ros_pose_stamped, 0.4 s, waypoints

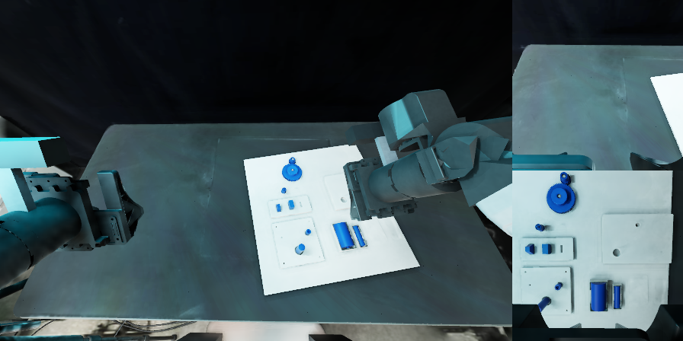R 361 -192 158, 27 4 -96, 16 -99 0, 40. L 338 258 233, 75 2 -67, 2 -100 -1, 74. Camera 232 14 552, 51 3 -86, 1 -100 -2
right_pose: {position: {x: 0.3608, y: -0.1923, z: 0.1584}, orientation: {x: -0.988, y: -0.080, z: -0.135, w: 0.009}}
right_gripper: {position: 0.0399}
left_pose: {position: {x: 0.3378, y: 0.2581, z: 0.2326}, orientation: {x: -0.913, y: -0.009, z: -0.409, w: 0.008}}
left_gripper: {position: 0.0740}

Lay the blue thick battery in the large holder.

right_pose: {position: {x: 0.3598, y: -0.1927, z: 0.1604}, orientation: {x: -0.987, y: -0.081, z: -0.139, w: 0.006}}
right_gripper: {position: 0.0414}
left_pose: {position: {x: 0.3378, y: 0.2580, z: 0.2326}, orientation: {x: -0.913, y: -0.009, z: -0.408, w: 0.007}}
